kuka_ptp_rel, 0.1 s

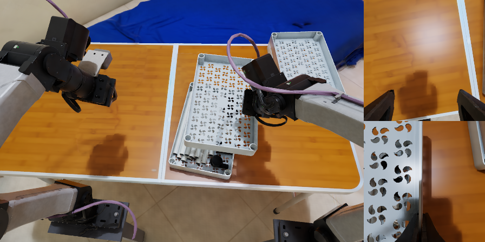R joints 34 90 61 -35 16 34, 327 -141 134, 51 2 -86, -4 -100 -4, 2. L joints -8 69 68 -66 0 0, 265 274 229, 40 -5 -92, -13 -99 0, 60. Camera -78 0 731, 49 10 -87, 11 -99 -5

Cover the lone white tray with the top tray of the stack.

R: PTP_REL {A1 1.31, A2 0.29, A3 -0.02, A4 -0.26, A5 0.41, A6 1.28}
R: GRIP(0.0)
L: GRIP(59.6)
